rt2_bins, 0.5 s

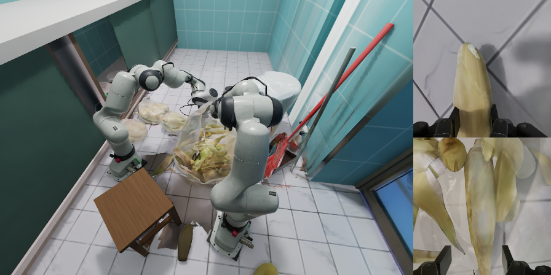R 561 -60 127, 16 6 -98, 91 39 17, 62. L 638 213 53, 18 41 -89, -36 -82 -45, 36. Camera -287 -389 983, 58 34 -74, 51 -86 0

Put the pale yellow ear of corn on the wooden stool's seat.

0 138 132 86 129 128 133 75 125 124 139 128 128 128 98
